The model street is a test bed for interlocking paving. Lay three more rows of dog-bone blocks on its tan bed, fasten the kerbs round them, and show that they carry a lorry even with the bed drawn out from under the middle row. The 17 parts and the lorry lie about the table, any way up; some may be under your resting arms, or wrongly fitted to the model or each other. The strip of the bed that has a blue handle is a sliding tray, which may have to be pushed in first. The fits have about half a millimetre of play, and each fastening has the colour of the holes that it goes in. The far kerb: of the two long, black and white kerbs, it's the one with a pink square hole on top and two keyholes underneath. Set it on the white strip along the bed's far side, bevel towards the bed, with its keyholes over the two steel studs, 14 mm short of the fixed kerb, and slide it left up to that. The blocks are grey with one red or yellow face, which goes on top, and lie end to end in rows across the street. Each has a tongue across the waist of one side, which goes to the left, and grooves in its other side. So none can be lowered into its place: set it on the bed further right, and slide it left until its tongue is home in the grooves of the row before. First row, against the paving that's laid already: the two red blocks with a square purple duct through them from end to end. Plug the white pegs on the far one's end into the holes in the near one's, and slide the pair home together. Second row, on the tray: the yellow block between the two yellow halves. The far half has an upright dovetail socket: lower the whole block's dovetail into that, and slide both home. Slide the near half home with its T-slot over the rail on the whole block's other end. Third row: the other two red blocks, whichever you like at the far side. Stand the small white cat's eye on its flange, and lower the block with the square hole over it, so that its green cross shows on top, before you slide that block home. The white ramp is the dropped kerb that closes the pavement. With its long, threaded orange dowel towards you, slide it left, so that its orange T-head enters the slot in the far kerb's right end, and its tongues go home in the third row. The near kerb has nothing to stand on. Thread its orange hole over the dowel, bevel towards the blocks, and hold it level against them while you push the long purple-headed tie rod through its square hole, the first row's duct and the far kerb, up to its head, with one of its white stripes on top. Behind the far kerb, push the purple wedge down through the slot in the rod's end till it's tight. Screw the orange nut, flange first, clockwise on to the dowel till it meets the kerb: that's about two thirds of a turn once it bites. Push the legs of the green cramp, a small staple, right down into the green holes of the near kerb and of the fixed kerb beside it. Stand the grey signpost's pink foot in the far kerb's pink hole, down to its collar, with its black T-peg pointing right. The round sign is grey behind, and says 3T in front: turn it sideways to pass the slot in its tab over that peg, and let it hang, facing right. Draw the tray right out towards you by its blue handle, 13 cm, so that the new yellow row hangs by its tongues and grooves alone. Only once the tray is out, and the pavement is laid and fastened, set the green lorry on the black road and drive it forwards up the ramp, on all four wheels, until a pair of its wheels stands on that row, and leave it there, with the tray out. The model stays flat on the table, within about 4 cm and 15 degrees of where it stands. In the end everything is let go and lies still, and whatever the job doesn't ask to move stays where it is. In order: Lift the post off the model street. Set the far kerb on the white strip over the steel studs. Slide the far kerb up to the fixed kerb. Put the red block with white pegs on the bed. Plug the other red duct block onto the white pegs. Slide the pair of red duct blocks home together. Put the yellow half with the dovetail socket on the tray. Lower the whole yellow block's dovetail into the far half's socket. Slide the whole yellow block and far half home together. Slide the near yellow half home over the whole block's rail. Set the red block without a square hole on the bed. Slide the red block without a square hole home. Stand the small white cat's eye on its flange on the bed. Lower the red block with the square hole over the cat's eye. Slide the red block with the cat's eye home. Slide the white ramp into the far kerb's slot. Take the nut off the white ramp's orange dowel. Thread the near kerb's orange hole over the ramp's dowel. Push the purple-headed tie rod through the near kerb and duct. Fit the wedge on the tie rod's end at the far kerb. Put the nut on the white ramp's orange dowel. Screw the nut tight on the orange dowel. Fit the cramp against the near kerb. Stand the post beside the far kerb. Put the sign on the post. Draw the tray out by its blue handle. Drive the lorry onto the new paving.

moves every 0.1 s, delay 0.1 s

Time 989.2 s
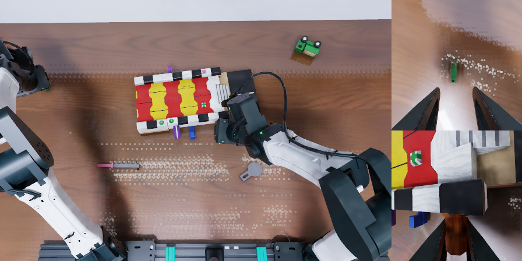C569 R513692323455579541588546509020 L376684361483587547594500534041

R498493488494497525500
R498494488494497525500
R498496486493497525500
R496500483492495525500
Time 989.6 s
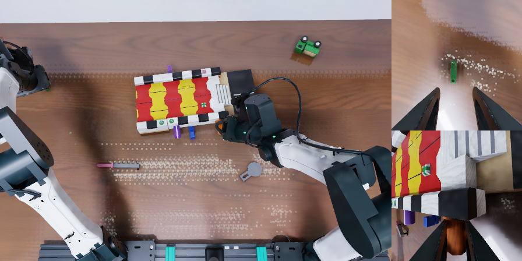C569 R513690324438566542575565509020 L376684361483587547594500534041

R496500483491494525500
R496500483491494525500
R496499483491494525500
R497499483491494525500
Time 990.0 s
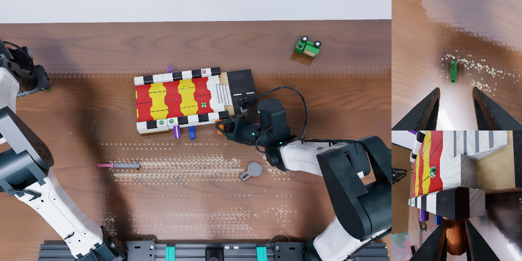C569 R512690324423550541557581509020 L376684361483587547594500534041

R497499483491495518500
R498500484491495510500
R498500484493495505500
R498500485495495504500
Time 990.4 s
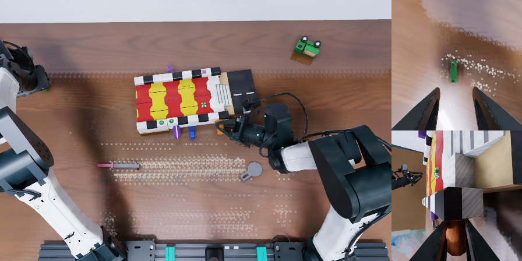C569 R512689324417539539544589505020 L376684361483587547594500534041

R498500485496494504500
R498500485497494504500
R498500485497494503500
R498500485497494503500
